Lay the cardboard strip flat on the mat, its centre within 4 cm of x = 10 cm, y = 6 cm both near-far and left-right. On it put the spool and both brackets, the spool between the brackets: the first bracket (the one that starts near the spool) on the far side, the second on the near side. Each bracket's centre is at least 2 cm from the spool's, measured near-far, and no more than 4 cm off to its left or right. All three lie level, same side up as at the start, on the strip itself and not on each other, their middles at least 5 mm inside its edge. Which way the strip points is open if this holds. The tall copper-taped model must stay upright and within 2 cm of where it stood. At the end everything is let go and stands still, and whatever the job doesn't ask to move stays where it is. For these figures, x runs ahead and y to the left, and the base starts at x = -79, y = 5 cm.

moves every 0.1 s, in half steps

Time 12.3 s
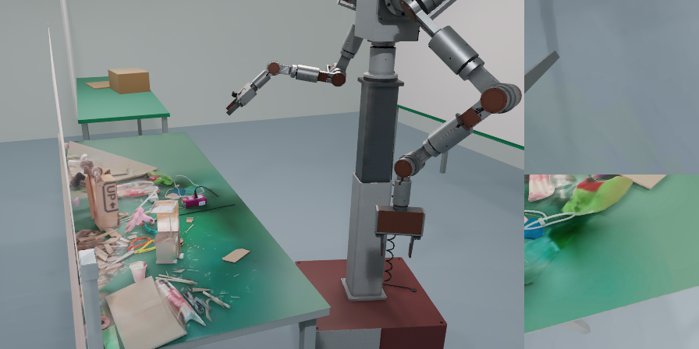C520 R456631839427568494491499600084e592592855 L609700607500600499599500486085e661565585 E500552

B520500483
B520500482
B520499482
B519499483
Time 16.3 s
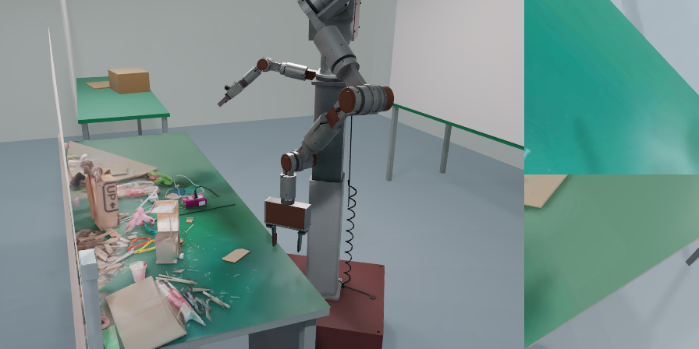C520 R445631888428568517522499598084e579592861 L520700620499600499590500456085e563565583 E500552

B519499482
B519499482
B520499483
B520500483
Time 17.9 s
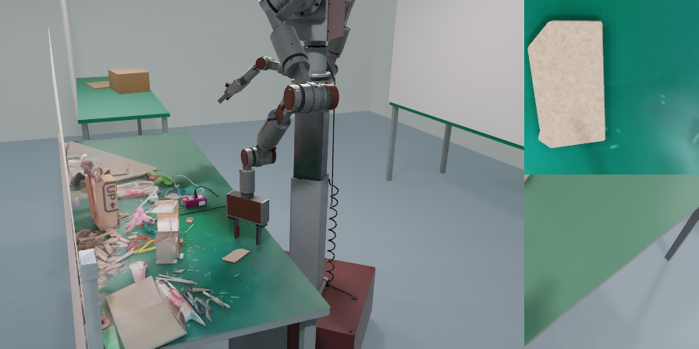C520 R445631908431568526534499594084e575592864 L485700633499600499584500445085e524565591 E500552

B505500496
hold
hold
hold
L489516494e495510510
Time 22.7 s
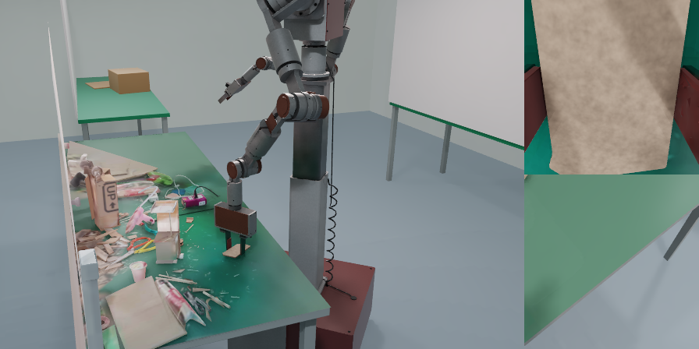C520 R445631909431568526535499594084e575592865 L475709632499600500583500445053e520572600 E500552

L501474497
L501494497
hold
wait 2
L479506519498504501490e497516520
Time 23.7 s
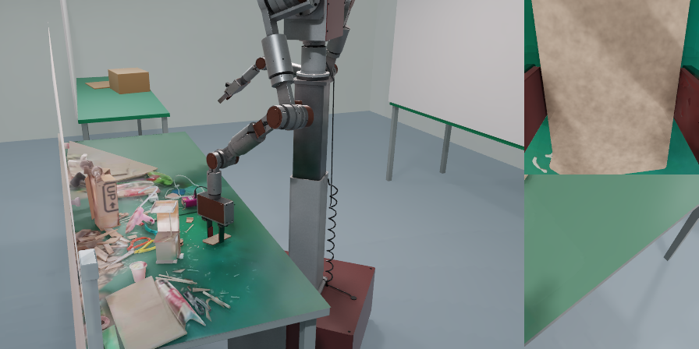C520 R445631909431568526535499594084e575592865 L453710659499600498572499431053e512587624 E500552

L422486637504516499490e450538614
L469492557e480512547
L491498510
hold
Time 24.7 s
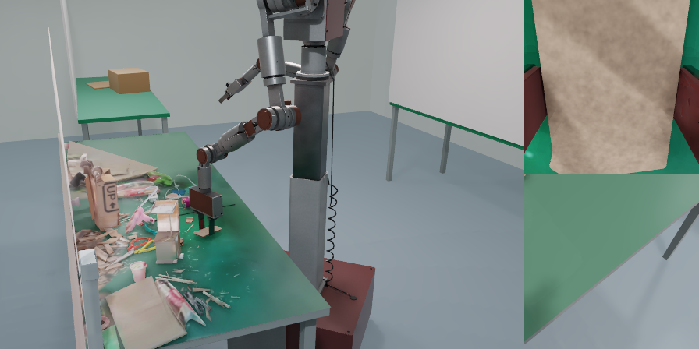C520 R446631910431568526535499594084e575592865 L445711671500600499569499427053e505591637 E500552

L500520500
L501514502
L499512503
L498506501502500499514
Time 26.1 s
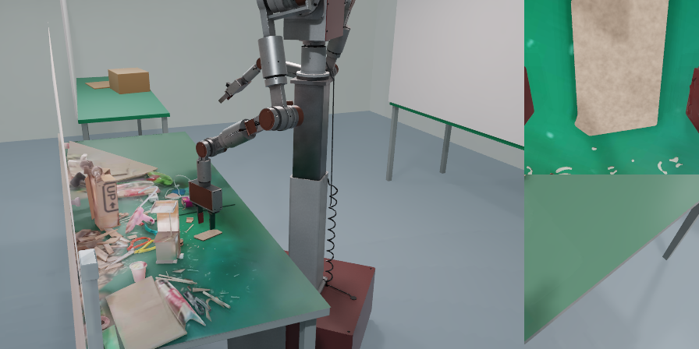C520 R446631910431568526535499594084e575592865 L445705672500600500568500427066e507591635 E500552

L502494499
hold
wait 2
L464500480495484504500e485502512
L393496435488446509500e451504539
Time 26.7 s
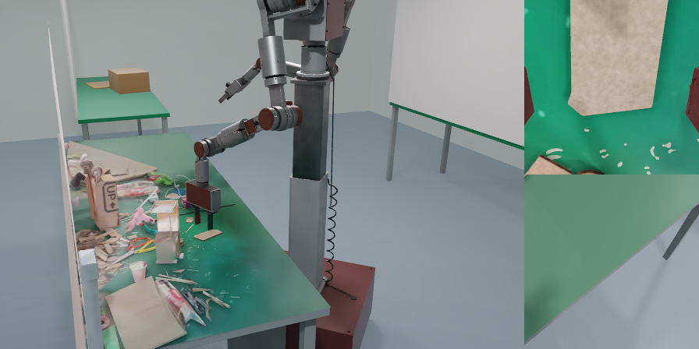C520 R445631909431568526535499594084e575592865 L439704667498600496577499437066e505591636 E500552

L357488416485422510500e427502559
L396488442490438508500e438500550
L457494483497476503500e474498521
L493498498
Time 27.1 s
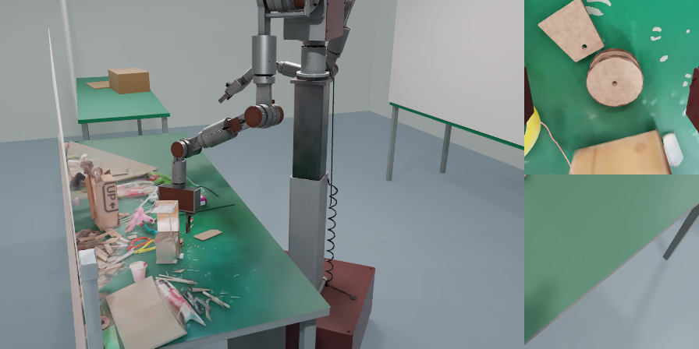C520 R446631909431568526535499594084e575592865 L422702656496599489594500467066e495591644 E500552

hold
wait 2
L498510494500500500492
L496518491500500500492
L496520489
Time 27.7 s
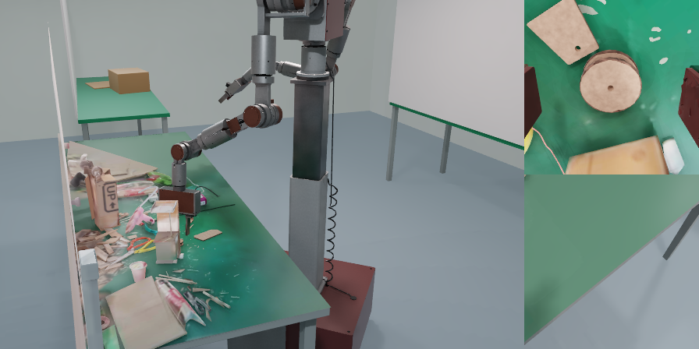C520 R446631910431568526535499594084e575592865 L422705656497599489594500467059e494590644 E500552

L496520489
L494520491
L494520491
L496520495
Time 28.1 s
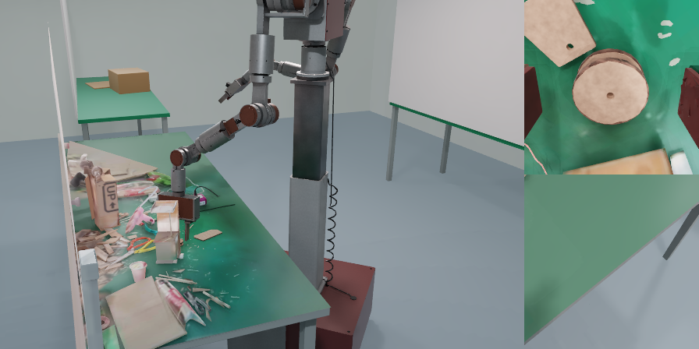C520 R446631910431568526535499594084e575592865 L421709654497599489594500467059e491590645 E500552

L499520496
L499512498
L498508501
L498510501
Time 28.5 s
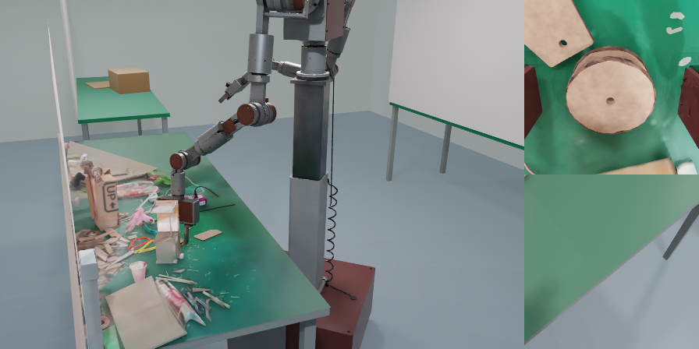C520 R446631910431568526535499594084e575592865 L421713653496599489594500467059e489590646 E500552

L498506501500500500466
L500502500500500500466
L500500500500500500486
L500500500500500500492
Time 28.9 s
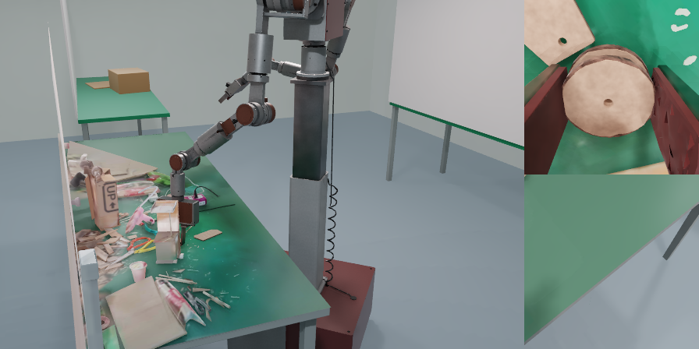C520 R446631910431568526535499594084e575592865 L421713653496599489594500467033e488589646 E500552

L500500500500500500492
L500500500500500500492
L501488502
L501474502
L503460503
L501450504
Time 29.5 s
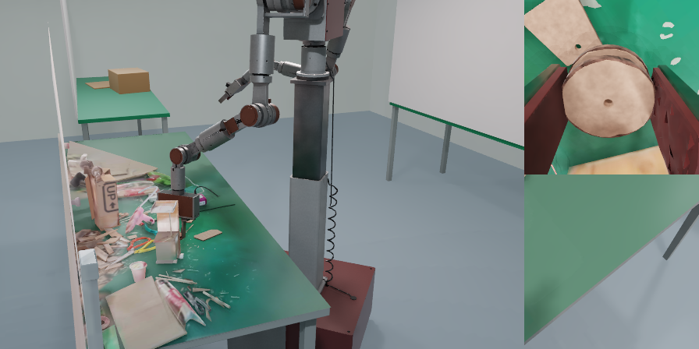C520 R446631910431568526535499594084e575592865 L421706655496599490594500466033e492590645 E500552

L503472501
L502496499
hold
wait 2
L533506524500502500490e528508506
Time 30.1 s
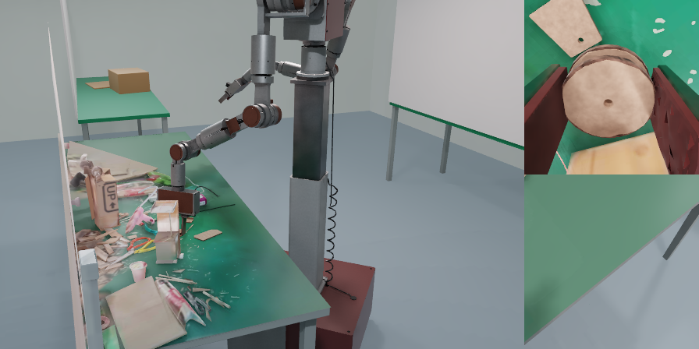C520 R446631910431568526535499594084e575592865 L422704655496599489594500466033e496591644 E500552

L604512577e591520524
L656508611e633522538
L630498584e611512531
L558498533e548504513
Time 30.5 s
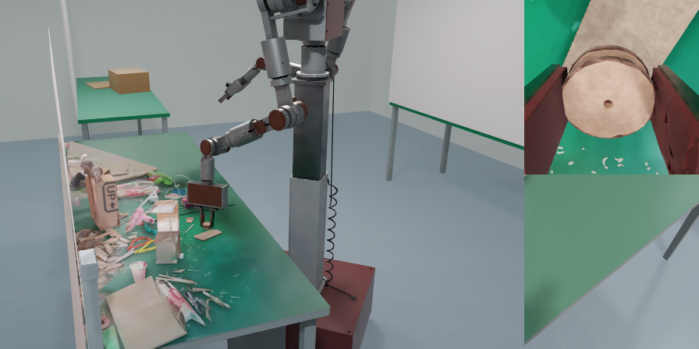C520 R445631909431568526535499594084e575592865 L446705672497599489594500466033e515594649 E500552

L510500505
hold
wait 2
L501512502
L501522502
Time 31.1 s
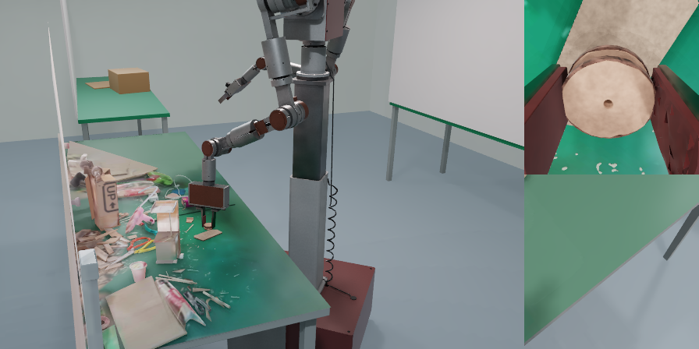C520 R445631909431568526535499594084e575592865 L447706672497599489594499466033e516594650 E500552

L498524501
L498524501
L500514500
L500508500
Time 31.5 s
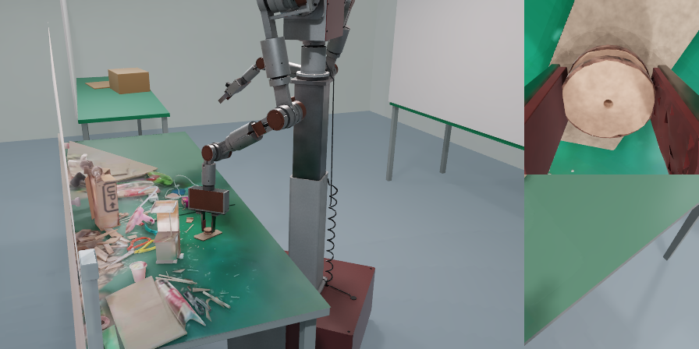C520 R445631909431568526535499594084e575592865 L447711672496599489594499466033e514594651 E500552

L500512500
L499508498500498500515
L498502501500498500515
L499500503500500500506
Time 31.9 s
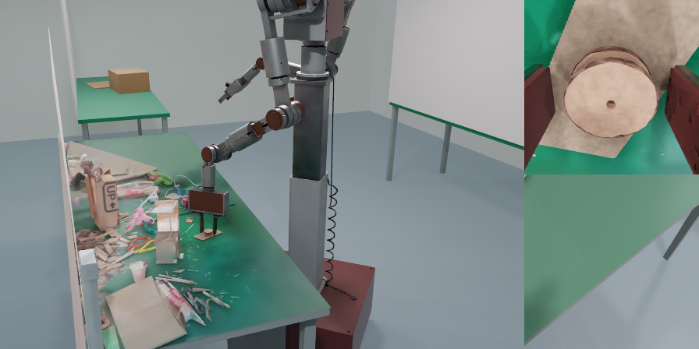C520 R445631909431568526535499594084e575592865 L447712672497599489594499466047e513594651 E500552

hold
hold
hold
L501486502500500500511
L501474502500500500511
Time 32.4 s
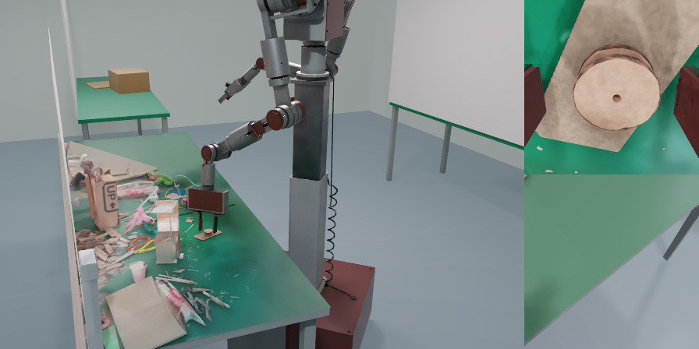C520 R445631909431568526535499594084e575592865 L446711672496599489594500466055e513594651 E500552

L501462504
L503452503
L504472500
L503494501
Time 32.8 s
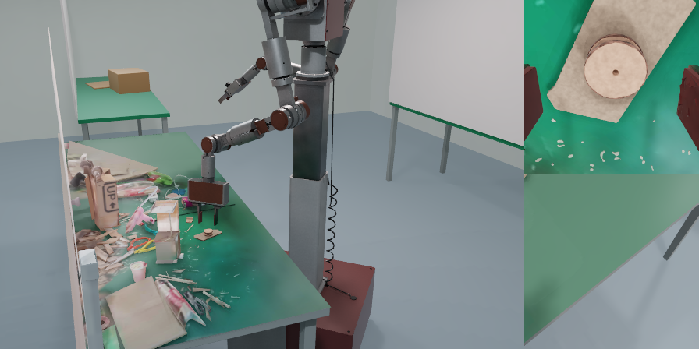C520 R445631909431568526535499594084e575592865 L446703673496599489594500467058e516594650 E500552

hold
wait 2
L488506498502494499500e485500495
L458522493506478500500e447498491
L422534481510460498500e404492484
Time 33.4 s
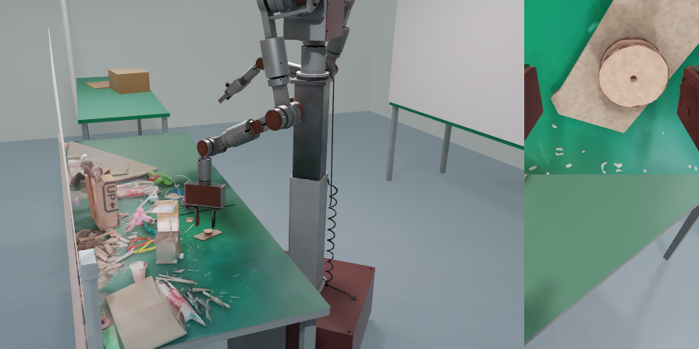C520 R445631909431568526535499594084e575592865 L442707672499600492598500479058e509593649 E500552

L396532464512446497500e375484482
L380516450511440500500e372474481
L392502448507444502500e395470483
L428496464503464503500e434478489
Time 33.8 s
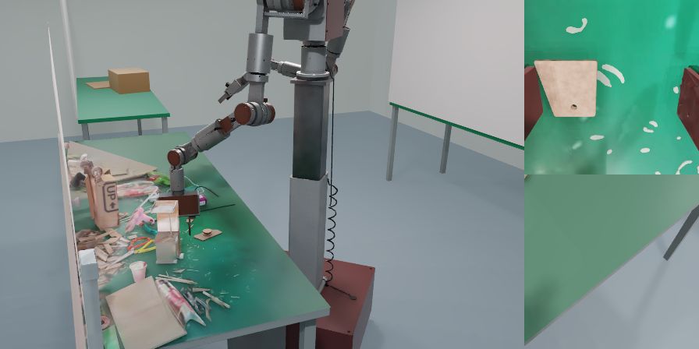C520 R445631909431568526535499594084e575592865 L422710664501600499599499517058e487589645 E500552

L471496488503488501500e476492494
L495498498
hold
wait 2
L498502501
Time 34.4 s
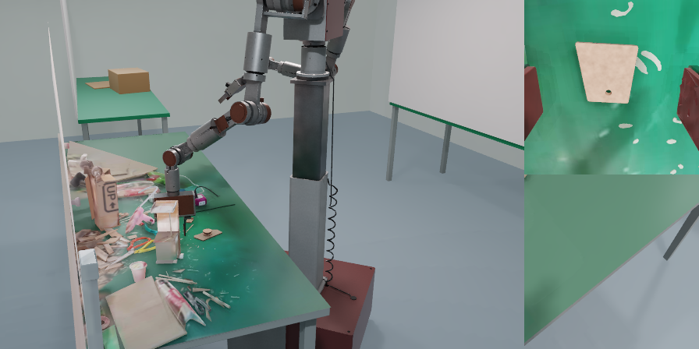C520 R445631909431568526535499594084e575592865 L418710661500600499597500523058e483588644 E500552

L498504501
L497504499
L500504500
L498504501
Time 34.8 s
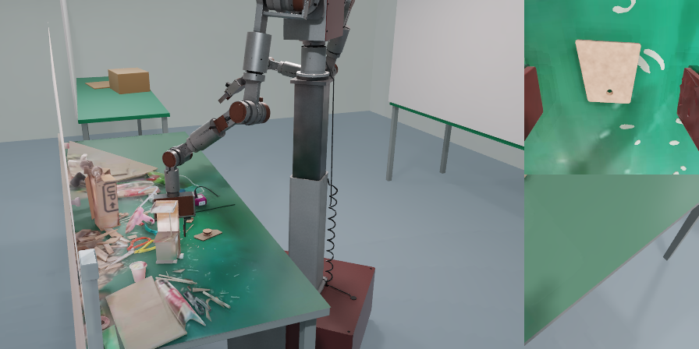C520 R445631909431568526535499594084e575592865 L418711660500600499597500523058e482587645 E500552

L497504499
L498504501
L498504501
L498504501
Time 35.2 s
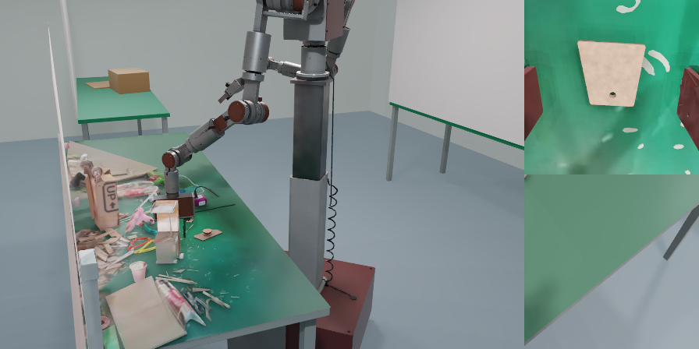C520 R445631909431568526535499594084e575592865 L417712660500600499597500523058e481587645 E500552

L498504501
L499504498
L499504498
L500504500
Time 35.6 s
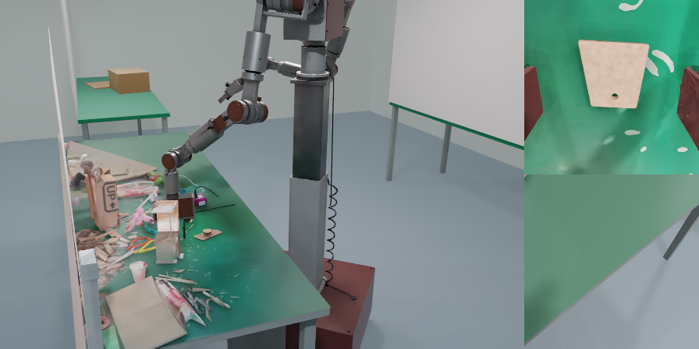C520 R445631909431568526535499594084e575592865 L417712660500600499597500523058e481587646 E500552

L499504503
L499506503
L500504500
L500504500
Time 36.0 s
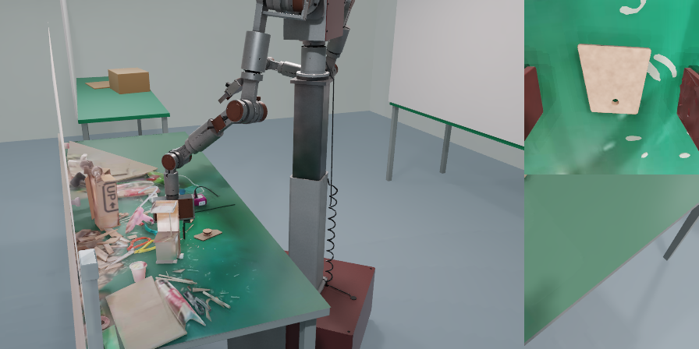C520 R445631909431568526535499594084e575592865 L417713660500600499597500523058e480587647 E500552

L500506500
L500506500
L500504500
L501504502
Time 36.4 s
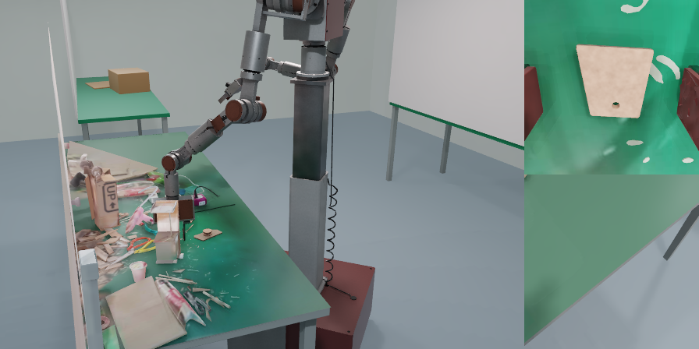C520 R445631909431568526535499594084e575592865 L417714660500600499597500523058e479587647 E500552

L500504500
L500504500
hold
L500502500
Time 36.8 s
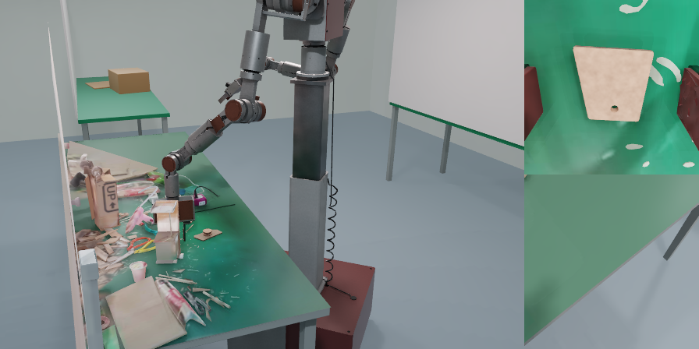C520 R445631909431568526535499594084e575592865 L417715660500600499597500523058e479587648 E500552

L498504501
hold
L500500500
L500500500500500500500
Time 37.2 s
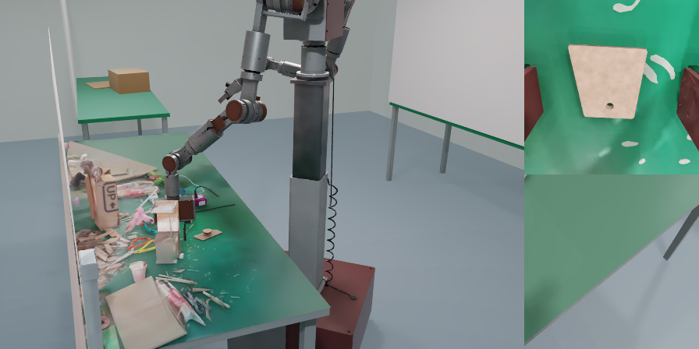C520 R445631909431568526535499594084e575592865 L418714660500600499597500522058e479587647 E500552

hold
hold
L500500500500500500462
L500500500500500500462
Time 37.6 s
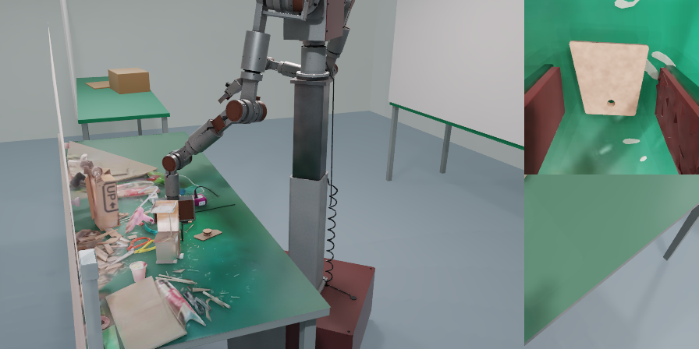C520 R445631909431568526535499594084e575592865 L418714660500600499597500522033e479587647 E500552

L500500500500500500481
L500500500500500500494
L500500500500500500494
L500500500500500500494
L500488500500500500504
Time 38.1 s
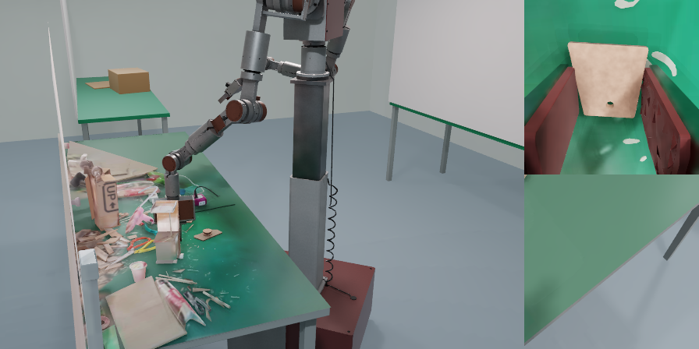C520 R445631909431568526535499594084e575592865 L417714660500600499598500522026e480587646 E500552

L502474499
L502458499
L501448497
L501470497
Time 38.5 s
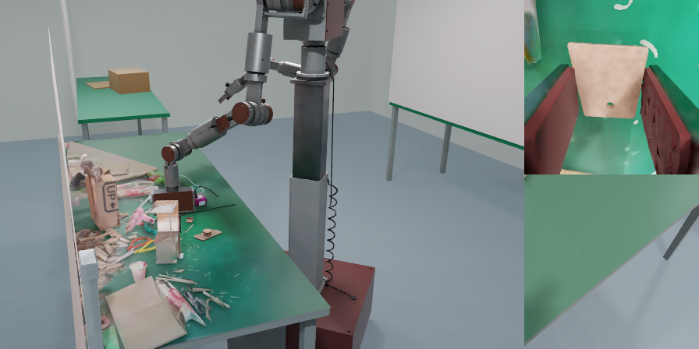C520 R445631909431568526535499594084e575592865 L417705660500600499598500522026e485588642 E500552

L503496497
hold
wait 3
L502500499500504500500e501500497
L507500502498518501500e507500491
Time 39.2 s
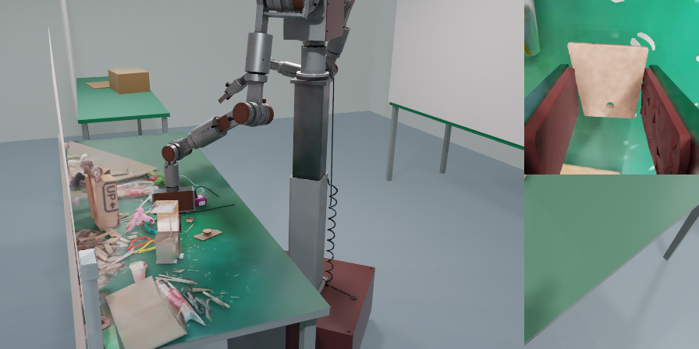C520 R445631909431568526535499594084e575592865 L418705660501600498598500519026e486588641 E500552

L516500502498534501500e512500482
L523502504498548501500e518500476
L532502505498556501500e522500470
L540502510500562500500e525498466
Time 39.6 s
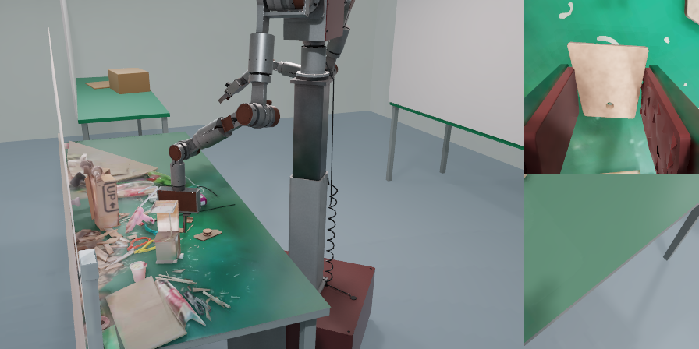C520 R445631909431568526535499594084e575592865 L423705661499600498598500480026e489588636 E500552

L548504513500566500500e525498465
L553504516500564500500e524496467
L555504515501558497500e521496470
L551504514501550497500e516496476
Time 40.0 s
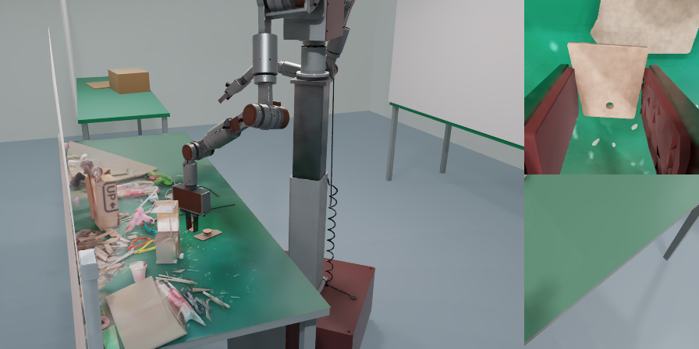C520 R445631909431568526535499594084e575592865 L433706664499600499581500441026e494587630 E500552

L539504513501538497500e512496482
L524502508501522497500e507498491
L510500503502508499500e505500496
hold
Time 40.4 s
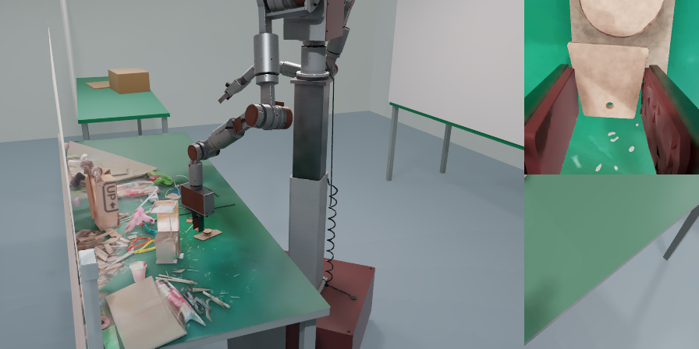C520 R445631909431568526535499594084e575592865 L438706666500600500569500428026e496587628 E500552

hold
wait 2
L500508500
L500518500
L503522501
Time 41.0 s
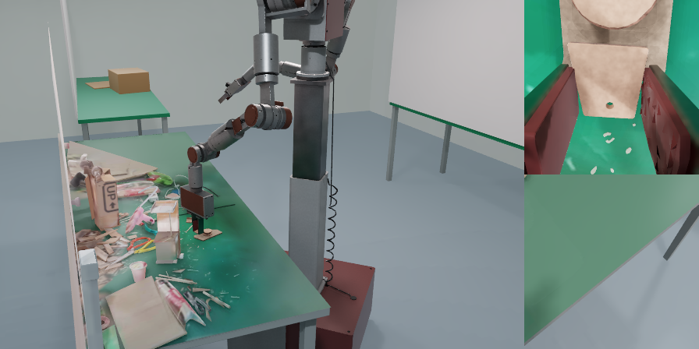C520 R445631909431568526535499594084e575592865 L438708665500600499569500427026e495587628 E500552

L501520502
L498518501
L498518501
L501514502
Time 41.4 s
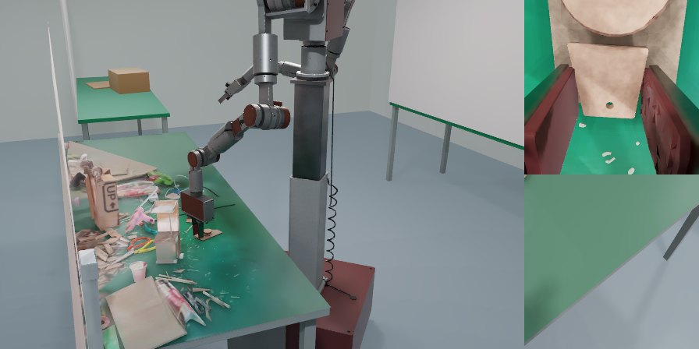C520 R445631909431568526535499594084e575592865 L438712665500600500569500427026e494587631 E500552

L501510502
L501504502500500500519
L500500500500500500519
L500500500500500500506
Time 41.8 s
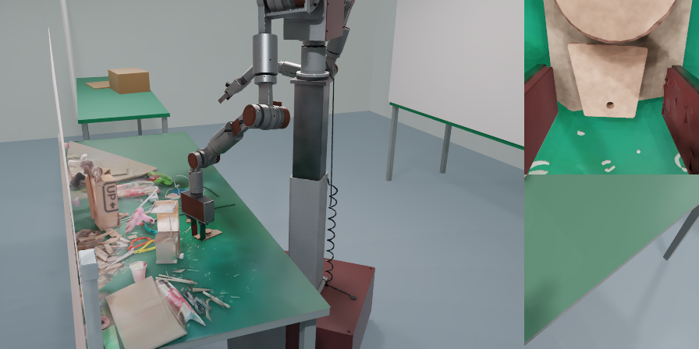C520 R445631909431568526535499594084e575592865 L438713665500600500569500427045e494588631 E500552

hold
hold
hold
L500488500500500500513
L500476500500500500513
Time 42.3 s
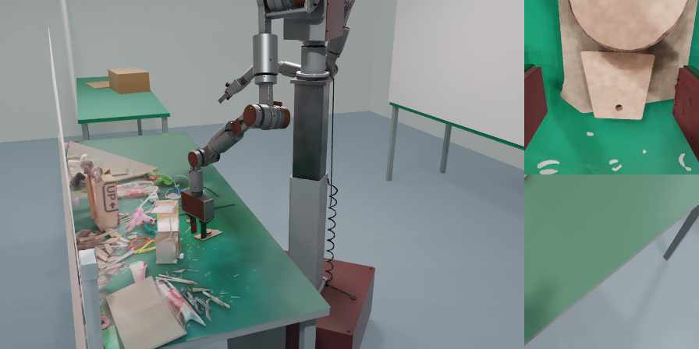C520 R445631909431568526535499594084e575592865 L438712667500600500569500427056e494587631 E500552

L500460500
L499450498
L501472497
L501494497
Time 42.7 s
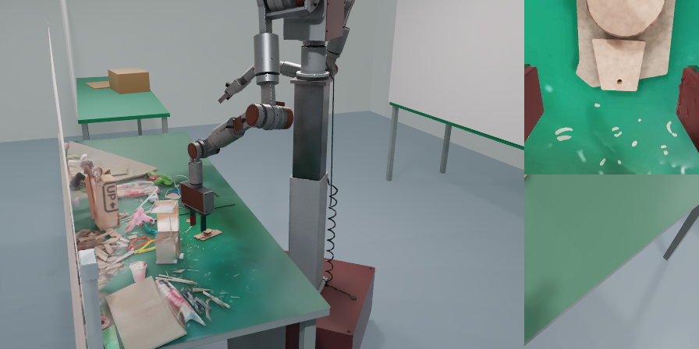C520 R445631909431568526535499594084e575592865 L438704667500600500568500427057e496586627 E500552

hold
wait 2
L487504510498500501500e495506519
L456516541498496505500e484520569
L432524585498494507500e472528625
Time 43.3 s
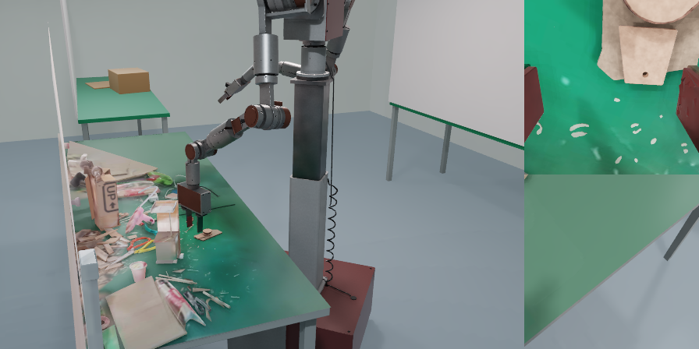C520 R445631909431568526535499594084e575592865 L434706668498600498570500428057e495588632 E500552

L432524628e459522664
L451514656503500497500e452506675
L474504654504504494500e459492653
L490496611503506497500e474488598
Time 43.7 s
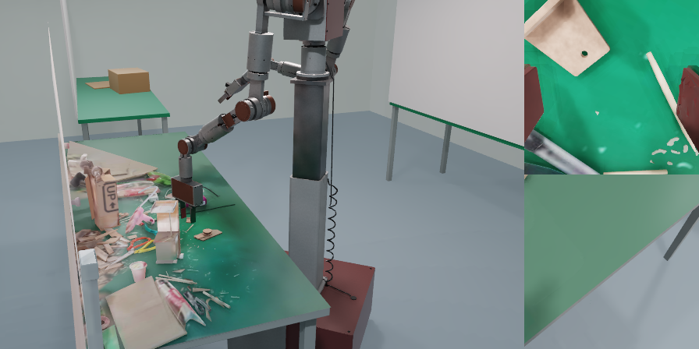C520 R445631909431568526535499594084e575592865 L424710700500600499569500428057e486590667 E500552

L497496548e493494537
L498498507
hold
hold
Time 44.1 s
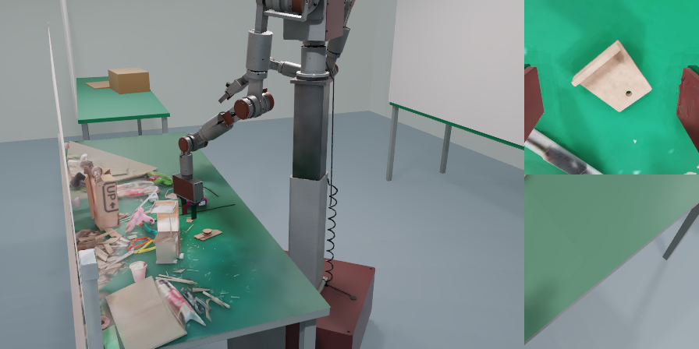C520 R446631910431568526535499594084e575592865 L424710704500600500568500427057e485590672 E500552

hold
L500502500500486500500
L500504500500470500500
L498504501500468500500
L498504501500468500500
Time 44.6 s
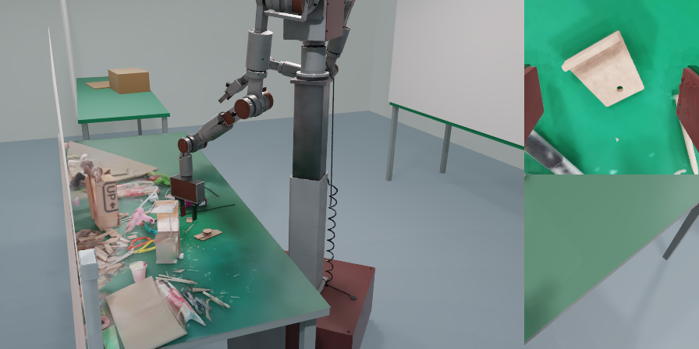C520 R446631910431568526535499594084e575592865 L424711702500600499582499443057e485589674 E500552

L498502501500468500500
L500502500500470500500
L500504500500470500500
L498504501500468500500e497500497
